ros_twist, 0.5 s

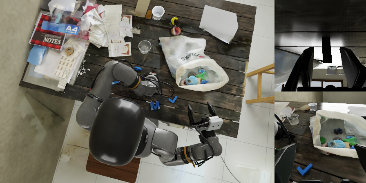R 168 -272 158, 89 39 -25, 39 -92 -7, 82. L 293 -50 25, 61 -1 -79, 0 100 -2, 35. Camera 60 -26 800, 15 4 -99, 26 -97 0

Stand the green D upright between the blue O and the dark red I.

right_twist: {linear: {x: 0.000, y: 0.000, z: 0.000}, angular: {x: 0.00, y: 0.00, z: 0.00}}
right_gripper: {position: 0.082}
left_twist: {linear: {x: -0.001, y: 0.000, z: 0.072}, angular: {x: 0.01, y: 0.03, z: -0.01}}
left_gripper: {position: 0.074}
